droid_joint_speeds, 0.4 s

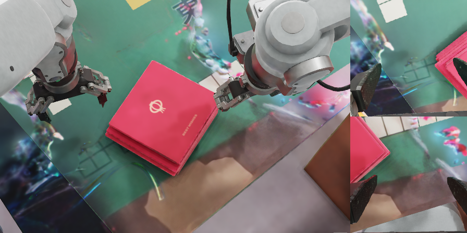R joints -6 42 -63 114 139 3 73, 338 -140 86, 9 -3 -100, -32 -95 0, 85. L joints -32 -78 110 -71 -152 41 -26, 502 103 83, -7 3 -100, -33 -94 0, 85. Camera 121 186 999, 28 -22 -94, -61 -79 0

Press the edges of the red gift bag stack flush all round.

[0.01, 0.07, 0.24, -0.47, 0.41, 0.19, -0.01, 0.16, -0.12, 0.26, 0.11, -0.63, 0.89, -0.20, 0.33, 0.16]
